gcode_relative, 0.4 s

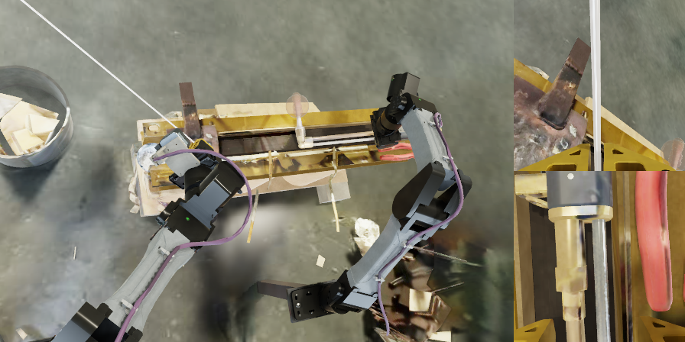R 410 -540 38, -3 -41 -91, -100 0 3, 38. L 381 14 158, 83 -15 -53, 29 -69 66, 2. Camera 170 189 973, 17 -34 -93, -15 -94 32

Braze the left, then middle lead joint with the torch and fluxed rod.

T1 G91 G1 X-0.3 Y1.6 Z-11.3 A0.0 B0.0 C0.0 S39.4
T2 G91 G1 X0.0 Y0.0 Z0.0 A0.0 B0.0 C0.0 S0.0
